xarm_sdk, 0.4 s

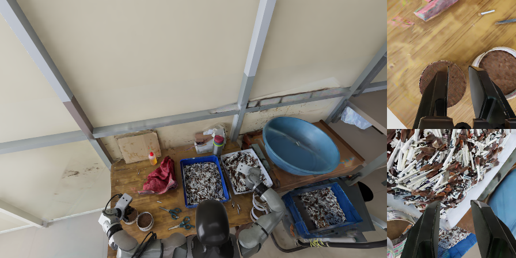R 375 -280 137, 45 -24 -86, 73 -46 51, 28. L 204 393 114, 47 -31 -82, -55 -84 0, 19. Camera -126 78 1079, 67 -2 -74, -3 -100 0
right.set_servo_cartesian([375.4, -280.1, 136.5, 149.1, -1.7, 58.8])
right.set_gripper_position(287)
left.set_servo_cartesian([203.9, 392.8, 114.2, 179.9, -34.6, -33.3])
left.set_gripper_position(201)

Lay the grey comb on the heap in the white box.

right.set_servo_cartesian([374.3, -279.2, 135.5, 149.6, -2.0, 58.7])
right.set_gripper_position(292)
left.set_servo_cartesian([204.1, 392.7, 114.3, 179.9, -34.6, -33.3])
left.set_gripper_position(203)
